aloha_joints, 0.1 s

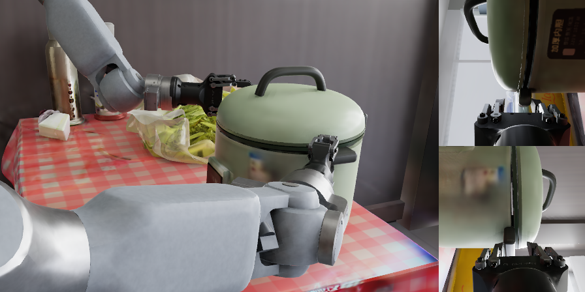R joints -72 34 22 88 -42 29 14, 570 -346 236, 85 52 -2, 3 0 100, 43. L joints 157 67 -70 -86 -25 16 -49, 671 -50 246, 78 -62 -4, -3 3 -100, 47. Camera -26 -836 519, 56 75 -35, 80 -60 2
[2.746, 1.165, -1.218, -1.505, -0.430, 0.286, -0.852, 0.46, -1.263, 0.592, 0.386, 1.539, -0.739, 0.501, 0.240, 0.43]

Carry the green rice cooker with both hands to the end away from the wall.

[2.743, 1.133, -1.174, -1.539, -0.408, 0.296, -0.844, 0.82, -1.324, 0.553, 0.413, 1.522, -0.719, 0.511, 0.247, 0.82]
